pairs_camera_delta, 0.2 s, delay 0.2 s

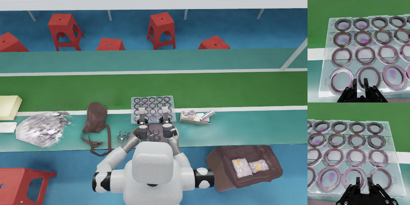R 82 125 1490, -6 -26 96, 100 -7 5, 16. L -88 137 1486, -2 -26 97, 100 -2 2, 15. Camera 1359, 1 -53 -85

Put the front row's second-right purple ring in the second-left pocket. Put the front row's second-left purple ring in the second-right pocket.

R: position x=-2 y=-2 z=+13 rotation rx=-0.1 ry=-0.1 rz=-0.2 grip=-1 | L: position x=+0 y=-4 z=+11 rotation rx=+0.2 ry=+0.1 rz=+0.1 grip=-1
